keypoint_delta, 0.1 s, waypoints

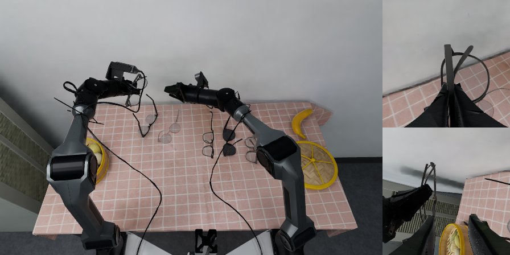R -86 652 606, -89 23 40, 35 90 26, 32. L -230 647 634, 37 61 70, 91 -8 -40, 5. Camera 923, -1 83 56, 100 1 0

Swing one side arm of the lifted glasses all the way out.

R501500502498491499499500501 L538508500520490493533485497
